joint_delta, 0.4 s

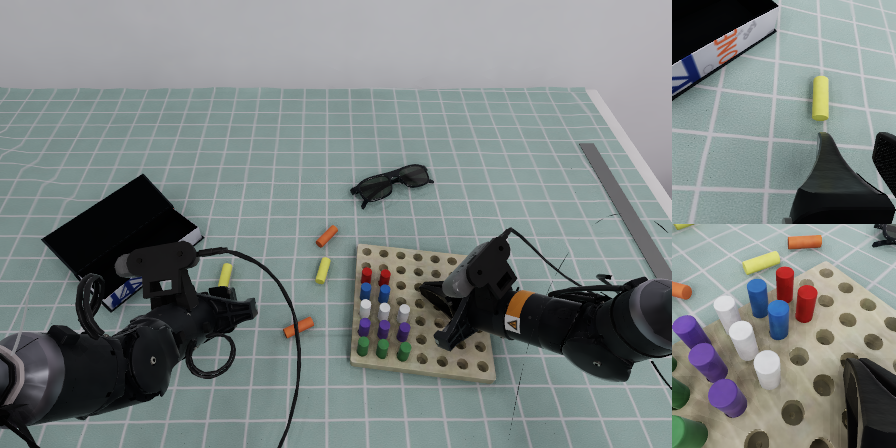R joints 16 109 -28 -37 -46 10, 331 -114 25, 58 60 -55, 71 -70 -1, 0. L joints -35 90 -24 -42 -24 7, 310 174 45, 71 -13 -69, 4 -97 22, 30. Camera 25 32 554, 63 -2 -78, -2 -100 2

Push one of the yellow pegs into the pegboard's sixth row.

R502498496491520509500 L475524520496409588501
